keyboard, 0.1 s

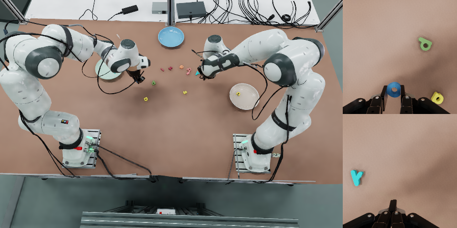R 235 1134 722, 3 100 -3, 78 -4 -62, 1. L -214 1120 691, 0 100 3, 82 2 -58, 25. Camera 1198, 1 93 38, 100 -1 0

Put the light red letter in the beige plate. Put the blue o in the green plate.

R> a5 r1 w4 z40 L> a5 f1 w4 q1 x25
